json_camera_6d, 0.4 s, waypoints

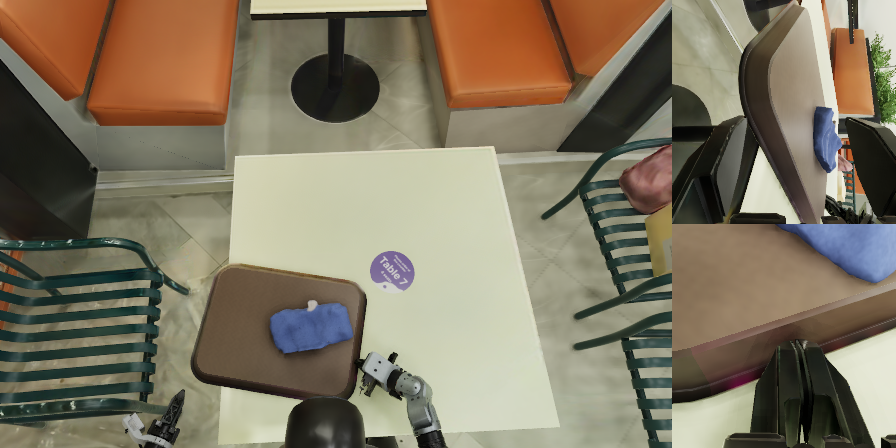R 57 346 1116, -72 -15 68, 52 -77 37, 0. L -355 399 1028, 26 -72 64, 33 -56 -76, 58. Camera 1173, 1 -42 -91
{"right": {"position": [0.057, 0.346, 1.116], "rotation": [-0.466, -0.619, -0.632, 0.515, -0.771, 0.375], "gripper": 0.000}, "left": {"position": [-0.355, 0.399, 1.028], "rotation": [-0.909, -0.407, -0.093, 0.327, -0.557, -0.764], "gripper": 0.058}}

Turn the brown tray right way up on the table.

{"right": {"position": [0.052, 0.349, 1.116], "rotation": [-0.462, -0.621, -0.633, 0.501, -0.772, 0.392], "gripper": 0.000}, "left": {"position": [-0.336, 0.398, 1.032], "rotation": [-0.944, -0.328, -0.039, 0.233, -0.576, -0.783], "gripper": 0.058}}
